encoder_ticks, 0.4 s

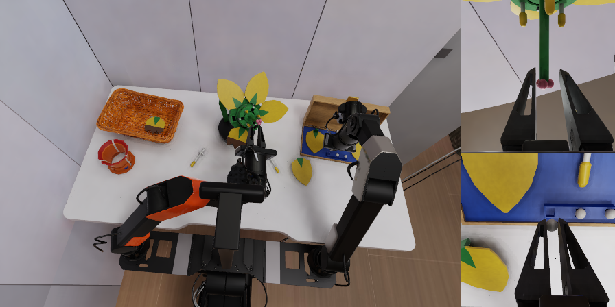R joints -3 113 -91 52 0 3, 379 -354 60, 24 -4 -97, -12 -99 1, 10. L joints -73 123 -77 -80 72 -131, 303 -52 267, 99 5 11, -8 95 31, 20. Camera -106 -4 889, 46 2 -89, 8 -100 1
2011,3330,1009,2642,2043,2088,10,1212,3449,1173,1141,2871,560,20

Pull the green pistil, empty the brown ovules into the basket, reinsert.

2011,3330,1009,2642,2043,2088,4,1219,3449,1164,1170,2865,540,21
